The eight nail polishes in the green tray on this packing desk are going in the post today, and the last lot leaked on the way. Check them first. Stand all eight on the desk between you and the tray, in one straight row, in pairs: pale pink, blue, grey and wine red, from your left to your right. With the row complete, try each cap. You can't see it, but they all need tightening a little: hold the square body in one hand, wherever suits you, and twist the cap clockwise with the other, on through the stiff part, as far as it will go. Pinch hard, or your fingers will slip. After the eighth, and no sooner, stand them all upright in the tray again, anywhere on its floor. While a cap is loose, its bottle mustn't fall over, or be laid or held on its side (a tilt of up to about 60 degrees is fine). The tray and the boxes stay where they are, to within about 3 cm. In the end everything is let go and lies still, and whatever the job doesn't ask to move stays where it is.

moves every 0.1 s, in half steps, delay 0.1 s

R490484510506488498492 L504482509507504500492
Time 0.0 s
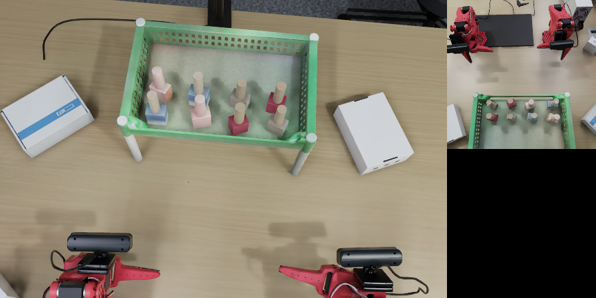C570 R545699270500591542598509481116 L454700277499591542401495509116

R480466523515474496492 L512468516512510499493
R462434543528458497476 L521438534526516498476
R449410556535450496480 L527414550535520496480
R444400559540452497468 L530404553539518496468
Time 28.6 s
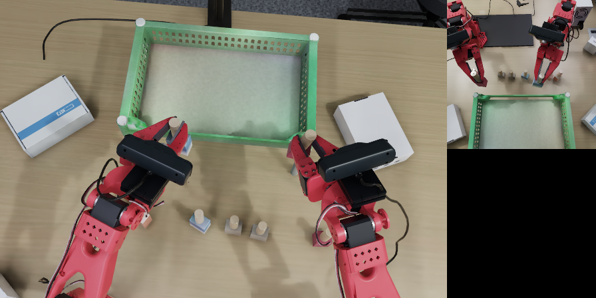C570 R526652305474544586595494531014 L488650311543537583413493548012

R514576425493496498490 L482562426498508501490
R514582432493496498490 L486570435498510501490
R511594452493498498490 L491578454502508499490
R506602468493498498490 L493586470500504497490
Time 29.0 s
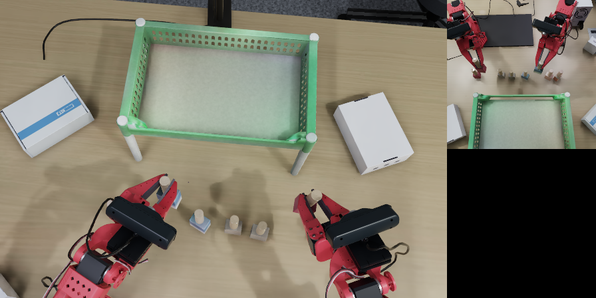C570 R530669288472546584594494534014 L484668295548540578417493555012

R501598484 L496580485
R500584497 L500566497505500496490
R500582500496500498490 L501564502506500495490
R500582500492500496490 L501564502505500496490
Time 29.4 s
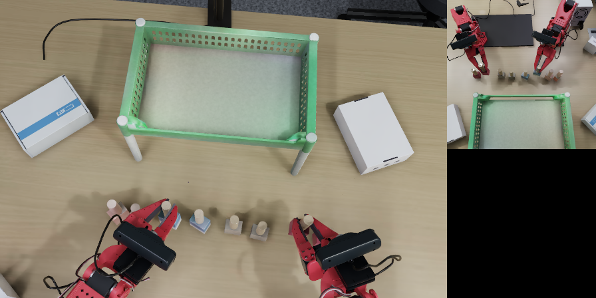C570 R530687286472550582593494535014 L483684293548541577417493556012

R502554499489500496490 L502544499
R502532496484500495490 L503520500
R500512500490500497490 L502504503
hold
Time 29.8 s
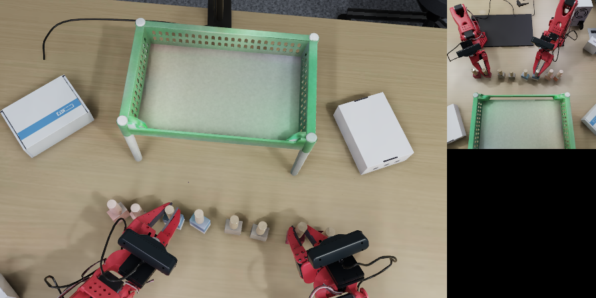C570 R530697285473558577593495536014 L484691293550536579417493556012

R500496503
hold
hold
hold
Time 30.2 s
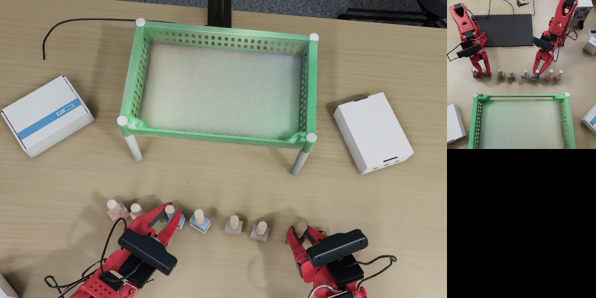C570 R530697286473558577593495536014 L484691293550536579417493556012

hold
hold
R500500500500500500519 L500500500500500500521
R501500502500500500519 L500500500500500500521
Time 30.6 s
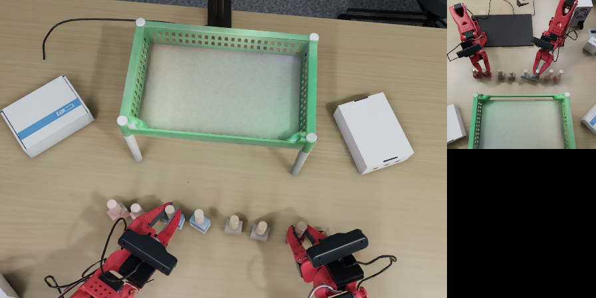C570 R530697286473557578593495536016 L484691293550536579417493556015

R500500500500500500515 L500500500500500500516
R502504499
R502504499
hold
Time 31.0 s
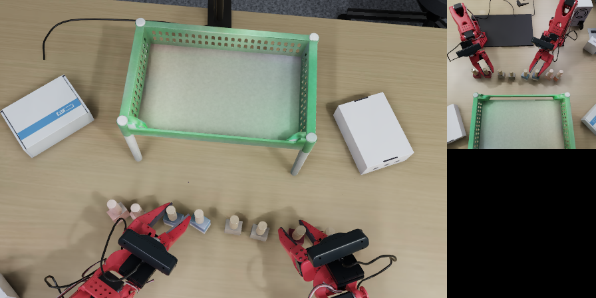C570 R530696286473556579593495536031 L484691293550537579417493556031

hold
R509492496500506500500 L492488503500496500500
R521482492500510500500 L484478505500490500500
R520466483494508499500 L479458496505492496500
R516456475488506497500 L476452485503494498500
R491456472493488498500 L493460488475488486500
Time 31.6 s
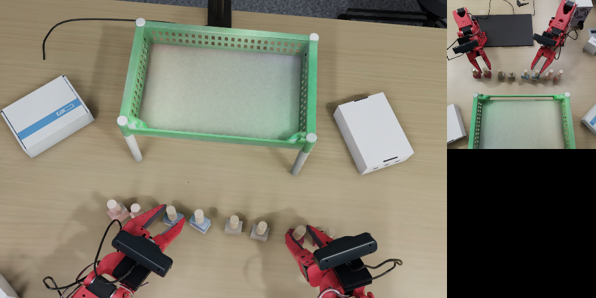C570 R532692283477560576594495533031 L481688291547540578416493554031

R466466468497472500500 L511468494448480474500
R444490465500456500500 L518476494429472476508
R430510467501448502500 L521472494423462478508
R428522471505452504500 L522476499424452485507
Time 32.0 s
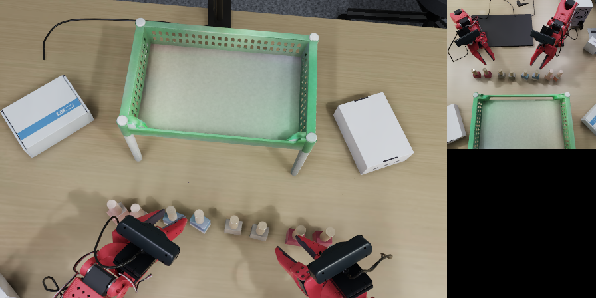C570 R523687275457562566582495557031 L482682290540570560408531525038

R429528476512454509500 L523484500427446492500
R432538483511462512510 L528494504430442500500
R437540490510472513510 L530500507436438508500
R465532494502484506506 L519498506469466506500
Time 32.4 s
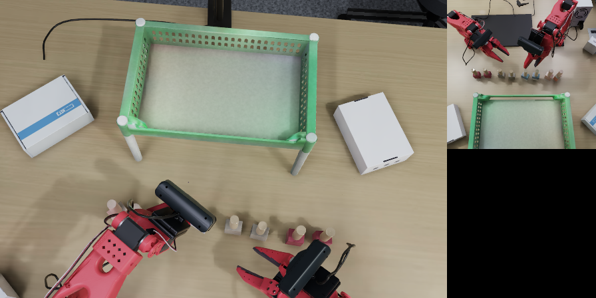C570 R510692273436551558564494576037 L486683290522593530410531470041

R477522500503492508510 L518498507478466504500
R476520501508492514510 L511502504481472504500
R473524498506492515506 L518504507479466508500
R474524499506492515500 L512502503485470506500
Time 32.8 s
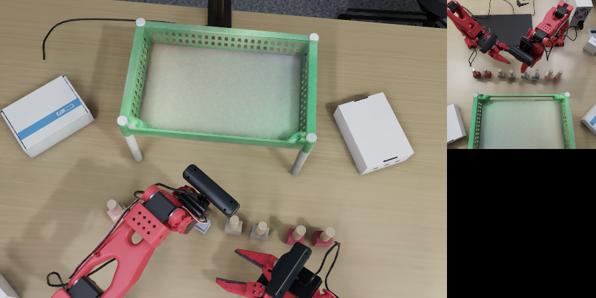C570 R504698272429544555559495581049 L489684291511598514420517442041

R476520501507494512500 L512502506497484500500
R478520501504494509500 L511500504501478494500
R486506501503496508500 L508498504502488496500
R494498499 L502498503
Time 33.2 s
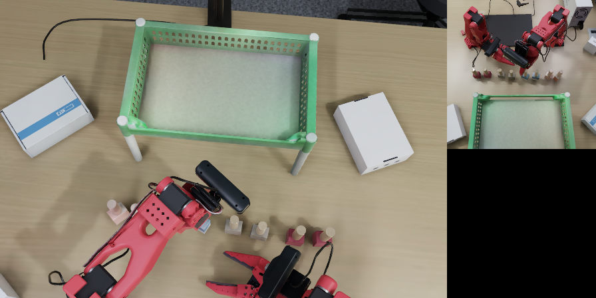C570 R500703272424537553556496583050 L491685291508599510431513429041

R497496500 L502498503
L502498503
L502498503
L502498503
hold
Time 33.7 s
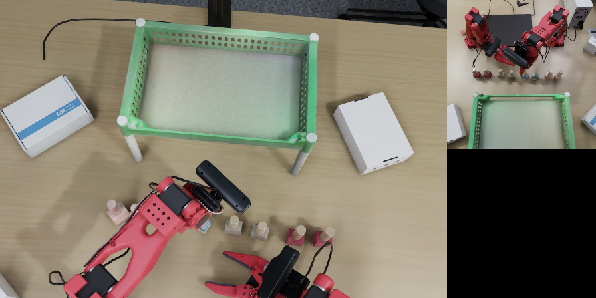C570 R500703272424536553556496583050 L491685292508599510431513429041

hold
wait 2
L500516500494500505500
L500534500488500511500
L502544503487500512500
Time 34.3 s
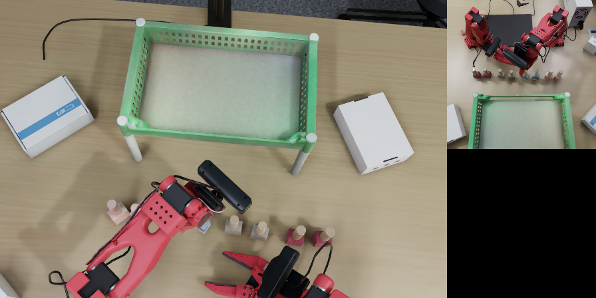C570 R500702272423536553556496583050 L491687292505600507431509428041

L506544505488500511500
L508530507492500506500
L508516507
L505506504502500499460
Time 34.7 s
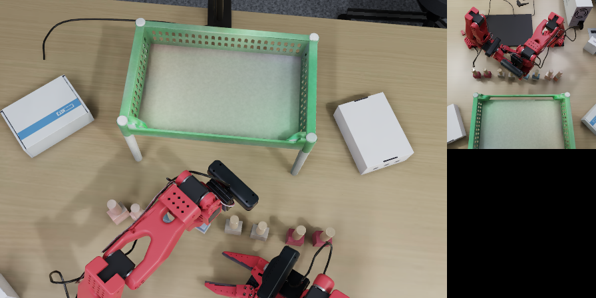C570 R500702272423536553556496583050 L492695293498600499431499428041

L501502502502500499460
L501500502502500499473
L501500502502500499488
L500500500500500500488
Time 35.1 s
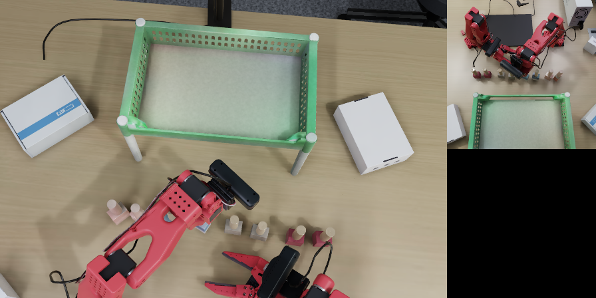C570 R500702272423536553556496583050 L493695293499600500431500428013

L500498500500500500488
L499486486500508500490
L496476471500516500490
L493486438500538500490
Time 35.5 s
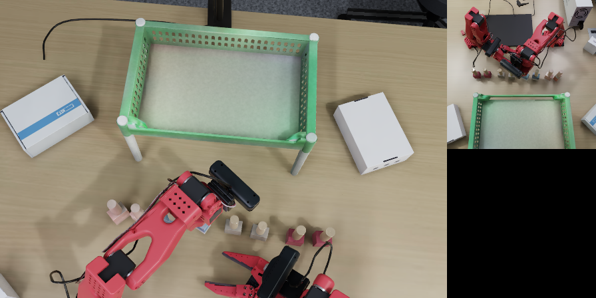C570 R500702272423536553556496583050 L493695292499600500429500430013

L488500411500554500490
R486504508 L491516442498536501490
R474508515 L494520482500512500490
R459516518499496498500 L499512498
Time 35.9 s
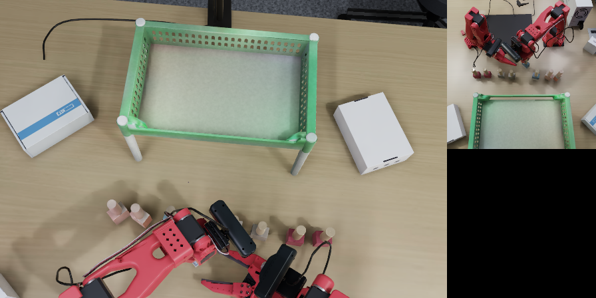C570 R497702274422534553556496583050 L491695279498600500413499451013

R447520520499494498500 L497504500
R458512511500494500492
R473506498499494498492
R489508496498496497460
